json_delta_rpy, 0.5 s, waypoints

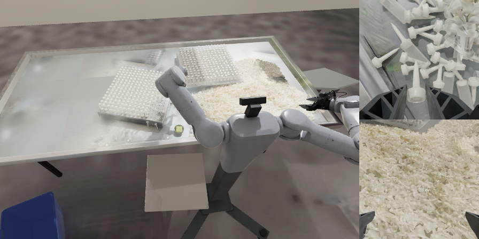R 255 -508 202, 71 38 -59, 48 -88 1, 82. L 474 280 96, 13 1 -99, -75 -66 -11, 17. Camera -447 395 1103, 59 -9 -80, -13 -99 1

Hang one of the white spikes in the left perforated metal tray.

{"left": {"position": {"x": -50.7, "y": 98.3, "z": 34.6}, "rotation": {"roll": 23.2, "pitch": 22.6, "yaw": -9.3}, "grip": 0.03}}
